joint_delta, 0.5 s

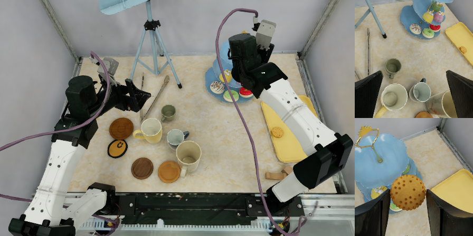R joints 29 89 95 -36 53 25, 425 -219 329, 83 -44 -33, -47 -88 1, 47. L joints -12 54 63 -25 28 -14, 290 165 325, 75 -62 -25, -52 -77 37, 89. Camera -160 12 950, 49 4 -87, 1 -100 -4

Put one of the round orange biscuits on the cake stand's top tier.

R549658712408567547496
